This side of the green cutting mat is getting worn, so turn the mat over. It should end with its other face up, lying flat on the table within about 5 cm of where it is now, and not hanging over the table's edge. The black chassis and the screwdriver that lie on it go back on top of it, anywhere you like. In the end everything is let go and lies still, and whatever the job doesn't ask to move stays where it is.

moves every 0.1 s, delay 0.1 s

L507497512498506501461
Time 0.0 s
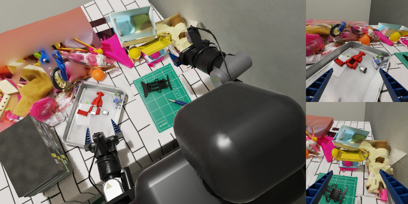C574 R524697365453560565581500559101e589690277 L439727289466527590593500536101e492680173

L513495524495513502461
L518492533493518504474
L514494533491516503493e509521534
L503493522495509503500
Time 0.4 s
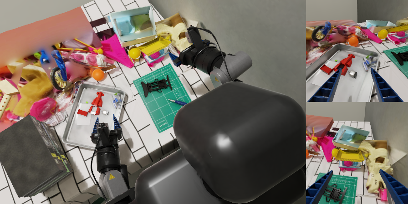C574 R524697365453560565581500559101e589690277 L446726298482533593598503517063e489683178

L508492523496511503500
L514494528494514503500e464509518
L509491524497511503500e463505512
L513493523497513503500
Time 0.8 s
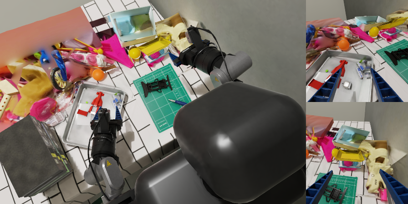C574 R524697365453560565581500559101e589690277 L449723308496539592600507501063e480688186

L518497527494516502500
L512495521497511502500
L513497519496511503500e469499520
L520503522493515503500e462497530
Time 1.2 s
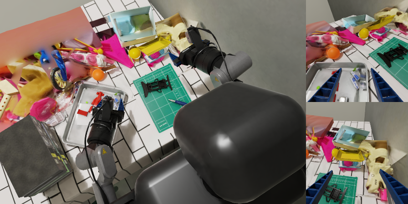C574 R524697365453560565581500559101e589690277 L455722317511545589598509483063e468689194

L523501528494518504500
L525504526494518503500
L527508522493519503500
L528510521493519503500
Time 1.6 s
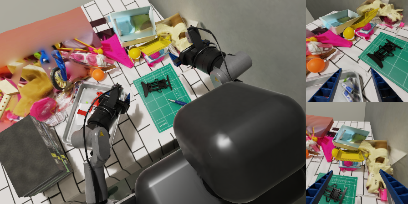C574 R524697365453560565581500559101e589690277 L464724326530554578591510459063e455687208

L528512518493518503500
L529514516494517503500
L520509510496511502500
L520510508496511502500
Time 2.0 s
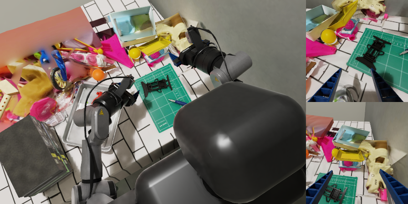C574 R524697365453560565581500559101e589690277 L475729333545562564578508437063e449684224

L525516509495514502500
L522511508496511501500
L520509508496510502500
L520512507496511502500
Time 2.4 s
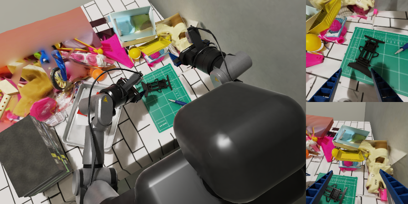C574 R524697365453560565581500559101e589690277 L483735336553567552566506425063e450681236

L521510508496510501500
L513507505497507501500
L512505504498506501500e500489518
L511505503498505501500e500489517
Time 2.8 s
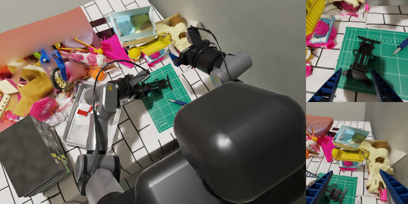C574 R524697365453560565581500559101e589690277 L489738339557570543557503418063e453678245

L507505503498505502500
L506504503498504501500
L507503502499503500500
L506503502499503500500
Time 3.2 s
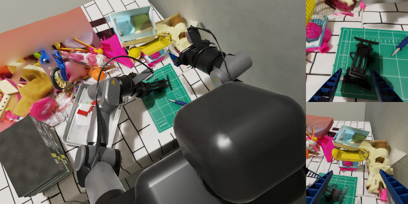C574 R524697365453560565581500559101e589690277 L493740340559572537552501414063e454674252

L505503501
L505501502499502500500e499492509
L505502501499503500500e499491510
L501502502
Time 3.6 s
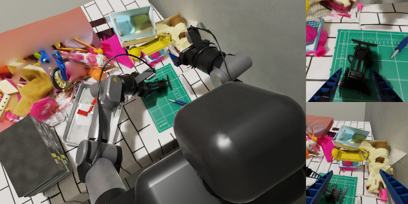C574 R524697365453560565581500559101e589690277 L495741340560572534549500413063e455672255

hold
L502500501
hold
hold
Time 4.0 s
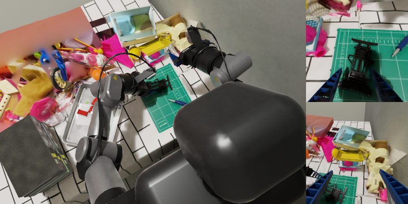C574 R524697365453560565581500559101e589690277 L495742341560573533548500412063e455671256

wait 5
L500506499
L500512498
L500513498
L500507499
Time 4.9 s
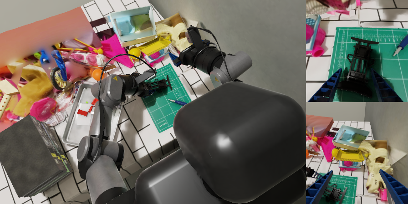C574 R524697365453560565581500559101e589690277 L495745340560573533547500412063e456671257

L500505500
L500505500
L500505499
L500504500e498496503
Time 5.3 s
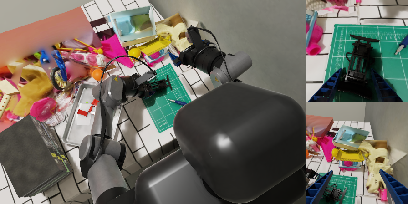C574 R524697365453560565581500559101e589690277 L495747340560573532547500412063e457671258

L500505500e498495504
L496507498
L497506498
L498503499
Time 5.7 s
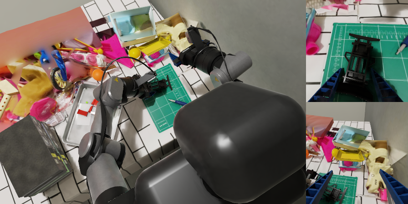C574 R524697365453560565581500559101e589690277 L495749340560573533547500412063e457670258

hold
hold
hold
hold
L500500500500500500460
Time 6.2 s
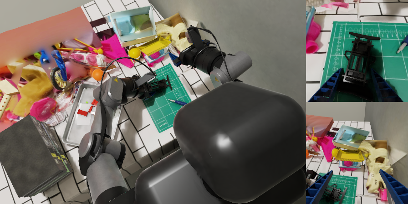C574 R524697365453560565581500559101e589690277 L495750340560573533547500412063e457670258

L500500500500500500460
L500500500500500500460
L500500500500500500460
L500500500500500500460
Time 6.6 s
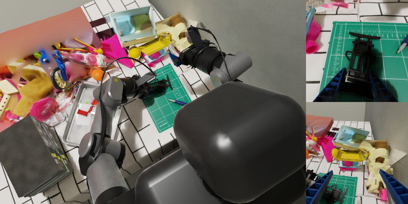C574 R524697365453560565581500559101e589690277 L495750340560573533547500412051e457670258

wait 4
L500482499
L499464498500499500490
L492469485501497501490
L487485471500495501490
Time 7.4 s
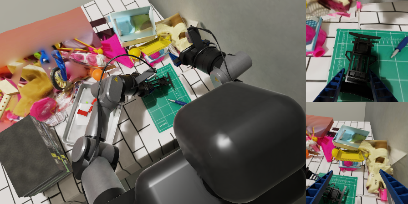C574 R524697365453560565581500559101e589690277 L495740339560572534549500413051e451670253

L486494464499495501490
L487497466500495500490
L486500465500495500490
L485503463500494500490
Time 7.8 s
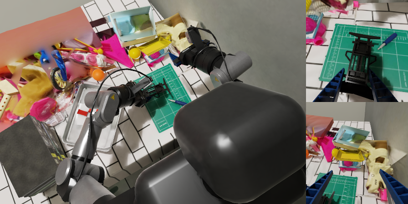C574 R524697365453560565581500559101e589690277 L490737326557573538556500417051e440673238

L491502477500497500490
L491503476499497500490
L489500471500495500490
L485503464500494501490
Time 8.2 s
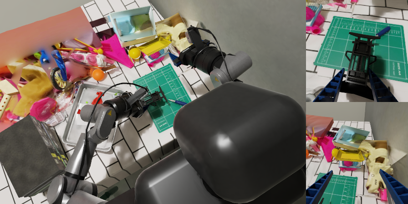C574 R524697365453560565581500559101e589690277 L486737316555573542561500421051e436674225

L491502477500497500490
L491502477499496500490
L488500471500495500490
L485502463499495500490
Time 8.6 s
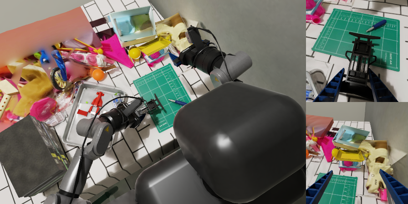C574 R524697365453560565581500559101e589690277 L482738305552573545566500425051e433673212

L491502476499496500490
L491502477500496500490
L489500471500495500490
L485503463499494500490
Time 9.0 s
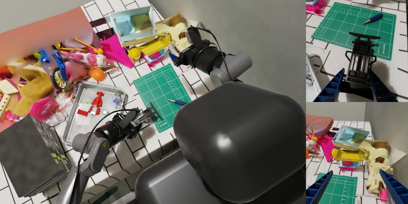C574 R524697365453560565581500559101e589690277 L479738296549572548570500428051e432670201

L492501477500496500490
L492505476499497500490
L490506473500495500490
L489509469499495500490
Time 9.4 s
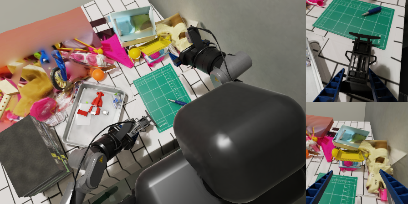C574 R524697365453560565581500559101e589690277 L474739284545573552575501434051e432665188

L493506477499496500490
L496509488
L499513495
L500514497
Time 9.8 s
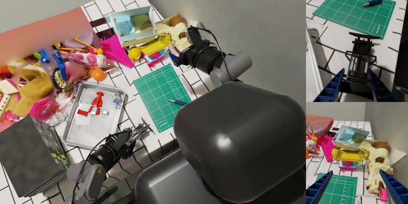C574 R524697365453560565581500559101e589690277 L471743276543573553578501437051e433662181

L501511497
L500509499
L501507499
L501506500
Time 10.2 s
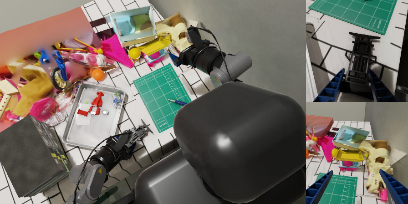C574 R524697365453560565581500559101e589690277 L471747275543573553578500437051e434663182

L501505499
L500505499
L500505500
L501504500
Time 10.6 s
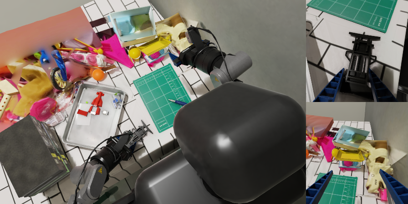C574 R524697365453560565581500559101e589690277 L471750275543573553578500437051e435664182

hold
hold
hold
hold
L500500500500500500514
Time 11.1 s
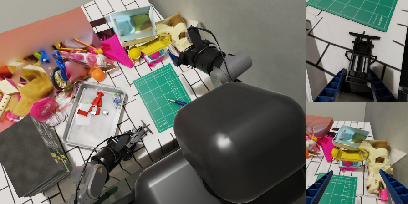C574 R524697365453560565581500559101e589690277 L471750275543573553578500437051e435665182

L500500500500500500513
L500500500500500500511
hold
hold
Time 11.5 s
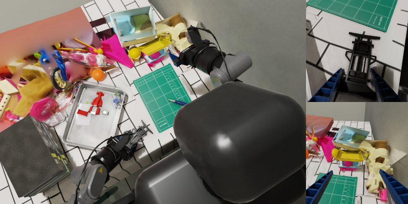C574 R524697365453560565581500559101e589690277 L471750275543573553578500437062e435664182

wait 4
L499481499
L499462497
L510466506501506502500
L523481513500511503500
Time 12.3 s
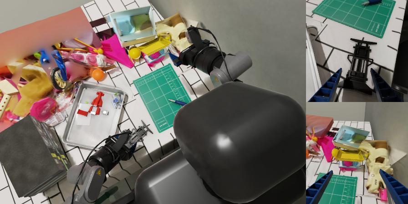C574 R524697365453560565581500559101e589690277 L472742275543573552577500436062e433661181

L520489515501509501500
L521494516501509501500
L526499517500510502500
L531498523501511502500
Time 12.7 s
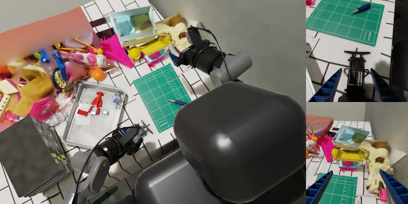C574 R524697365453560565581500559101e589690277 L481738281548575546568502426062e432665189

L520499516501508502500
L520498516501508502500
L525500517500510502500
L531498522501512502500
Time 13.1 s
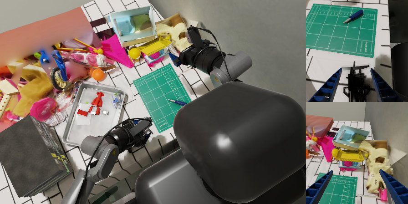C574 R524697365453560565581500559101e589690277 L490738288552576540557504418062e433671200

L519499516501508502500
L520498516500508502500
L524500517500510503500
L531497523501512502500
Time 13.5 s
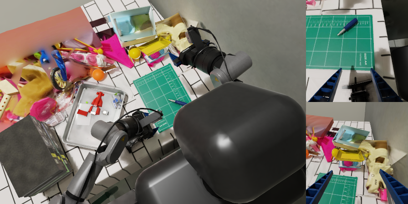C574 R524697365453560565581500559101e589690277 L500737295555577533546505411062e436675214

L520499515500508502500
L520499515501509502500
L525501517500511503500
L531498521500513502500
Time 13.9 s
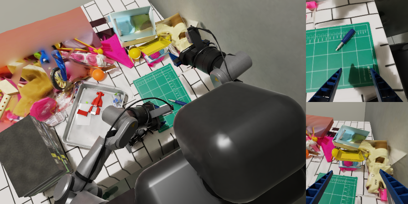C574 R524697365453560565581500559101e589690277 L509737302556579525532507406062e440677228

L530500522501512502500
L527503521501509502500
L525503516500508502500
L515502510500505501500
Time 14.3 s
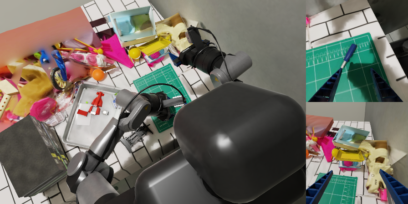C574 R524697365453560565581500559101e589690277 L521738311557580517517509402062e448676243

L512503508500503501500
L511506508500503501500
L512504508500503501500
L509504507500502501500
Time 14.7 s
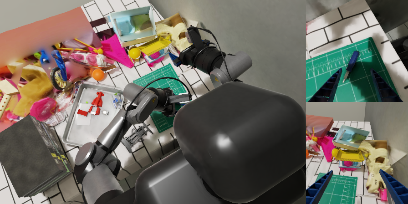C574 R524697365453560565581500559101e589690277 L526739315557581514512509401062e454675250

L508503505
L506502504500502500500e502493510
L505502503e500492510
L502502503
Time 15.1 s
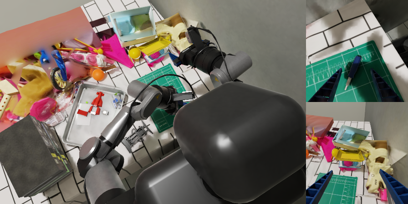C574 R524697365453560565581500559101e589690277 L529740317557581513509509401062e456674253

L502503502
L504502503500501500500
L505502503
L503501502e500493507
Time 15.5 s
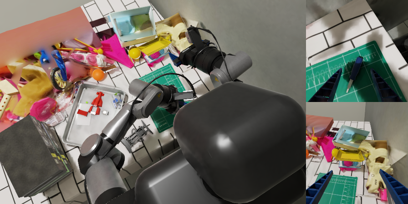C574 R524697365453560565581500559101e589690277 L530742318557581512508509401062e457673255

Le497493506
L497500500
L498500500
hold
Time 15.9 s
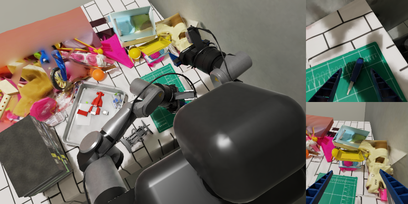C574 R524697365453560565581500559101e589690277 L531742318557581512508509401062e457671257

hold
hold
L499507500499501500482
L499512501500501500482
L501512501500501500489
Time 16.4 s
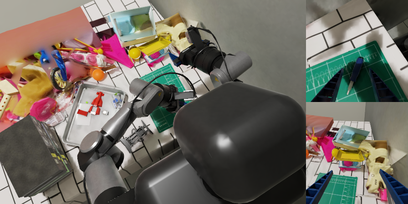C574 R524697365453560565581500559101e589690277 L530743319557581511507509401051e457671257

L502507499
L501506499
L501507500e500496504
L501507499e500495505
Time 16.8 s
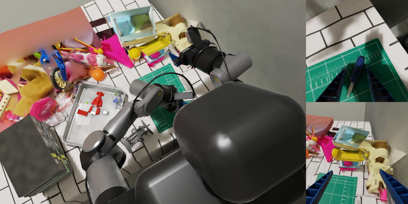C574 R524697365453560565581500559101e589690277 L531746319557581511506509401045e459672258

L498506501
L498506501
L500505500
L502505499
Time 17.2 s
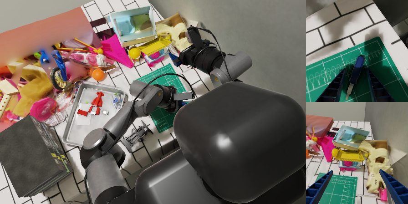C574 R524697365453560565581500559101e589690277 L530748319557581511506509401045e459671259

L502504499
L501502499e500496504
Le499496504
L498501501
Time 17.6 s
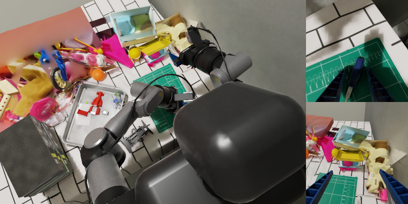C574 R524697365453560565581500559101e589690277 L531749319558581511506509401045e459671259

hold
hold
hold
hold
L500500500500501500460
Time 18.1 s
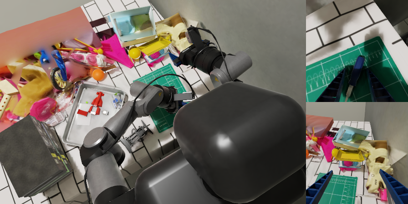C574 R524697365453560565581500559101e589690277 L530750319557581511506509401045e459670259

L500500499500501500460
L500500499500500500470
L500500500500500500484
L500500500500500500484
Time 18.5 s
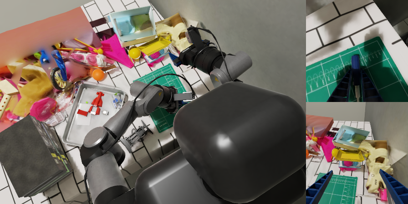C574 R524697365453560565581500559101e589690277 L531749319557581510506509401018e459670260

L500501500500500500484
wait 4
L498481499500499500490
L497463499500497500490
L483466500500493500490
L470479497500489500490
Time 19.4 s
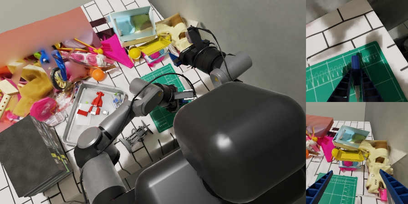C574 R524697365453560565581500559101e589690277 L530741319557581512510508401018e454668258

L462493495499486500490
L464499494499486499490
L468501494499488500490
L467501494499488500490
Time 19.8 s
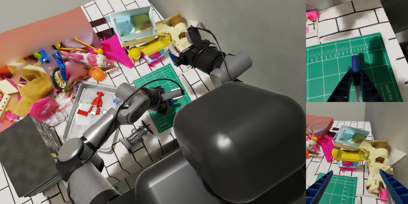C574 R524697365453560565581500559101e589690277 L516738317554581522529506404018e442667250

L466500494499487499490
L465502494498487499490
L466501494499487499490
L464501494499486500490
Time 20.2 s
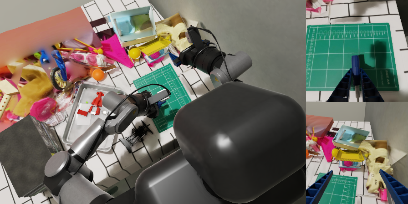C574 R524697365453560565581500559101e589690277 L502738314551581530546504411018e434666240

L465502493498487500490
L466501494499488499490
L464501494499487499490
L465502493499487500490
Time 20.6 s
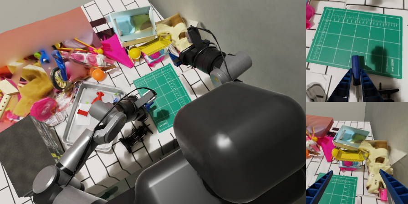C574 R524697365453560565581500559101e589690277 L488739312545581537562502421018e429665231

L469504494499487500490
L473507495499488500490
L479506496499491500490
L489510497499495500490
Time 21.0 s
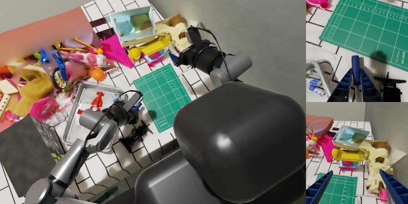C574 R524697365453560565581500559101e589690277 L477741309538582543574501433018e426664223

L495513499
L497514498
L498512498e506508496
L499510499e505508497
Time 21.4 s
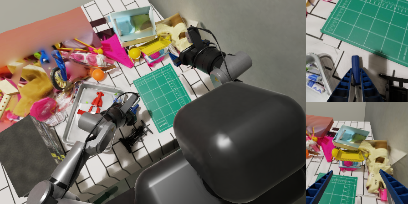C574 R524697365453560565581500559101e589690277 L474745309537582544576501435018e427665221

L500507499
L499505500
L500505499
L500506499500499499490
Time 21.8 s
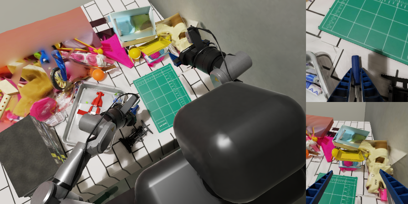C574 R524697365453560565581500559101e589690277 L474748309537582544576501435018e428667221

L500506499
L500505499
L500502499
hold
